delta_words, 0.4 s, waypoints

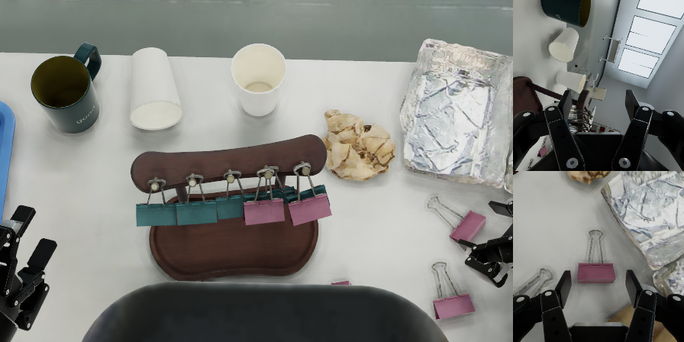R 308 1110 333, -38 81 44, 66 -9 75, 67. L -255 937 278, 33 22 92, -15 -95 29, 67. Camera 1149, 0 94 35, 100 0 0

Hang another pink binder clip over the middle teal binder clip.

R left 2 down 2 away 2 tipaway 0 open 1 L right 0 open 1
